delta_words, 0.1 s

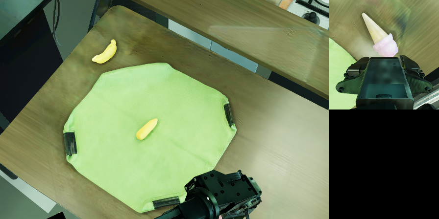R 93 702 134, -4 100 -2, 20 -1 -98, 51. Camera 756, 0 91 42, 100 0 0

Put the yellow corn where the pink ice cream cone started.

R left 20 up 17 away 36 tipaway 1 ccw 5 tipright 1 close 1
